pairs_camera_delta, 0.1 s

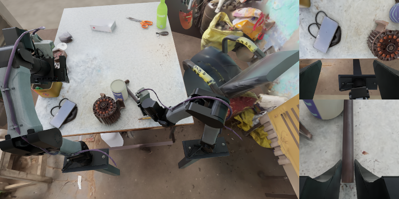R -50 31 923, -54 -41 73, 79 -55 28, 20. L -394 -81 669, -5 -2 100, 100 -6 5, 87. Camera 861, -2 -49 -87

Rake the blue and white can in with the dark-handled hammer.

R: position x=+0 y=+1 z=+2 rotation rx=-0.1 ry=+0.2 rz=-0.1 grip=-20 | L: position x=+0 y=+0 z=+0 rotation rx=+0.1 ry=+0.0 rz=+0.0
